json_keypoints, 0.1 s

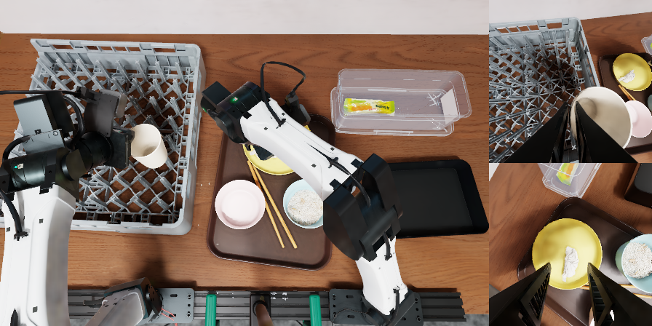R 370 -35 116, 29 -42 -86, -89 -44 -9, 52. L 327 272 215, 60 -21 -77, -24 -97 7, 10. Camera 63 34 791, 34 1 -94, 0 -100 -1
{"right": {"points": [334.8, 15.7, 218.7, 401.9, -19.2, 118.8, 337.7, -51.0, 112.7]}, "left": {"points": [254.2, 296.7, 307.2, 323.2, 257.4, 215.9, 330.2, 286.1, 213.7]}}

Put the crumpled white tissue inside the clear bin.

{"right": {"points": [327.1, 40.4, 214.1, 394.6, 8.4, 113.5, 330.8, -24.7, 107.1]}, "left": {"points": [254.1, 296.4, 307.1, 324.1, 262.0, 215.4, 328.9, 281.3, 213.9]}}
